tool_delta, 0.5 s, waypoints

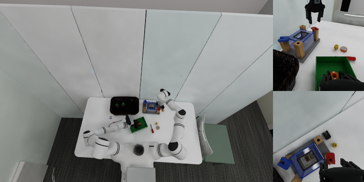R 252 1327 585, 8 99 11, 83 0 -56, 39. L 47 1398 437, 72 63 28, 37 -1 -93, 23. Camera 1462, 1 86 50, 100 -1 0

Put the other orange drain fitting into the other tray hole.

R500500500499499500501 L490501503502501500477
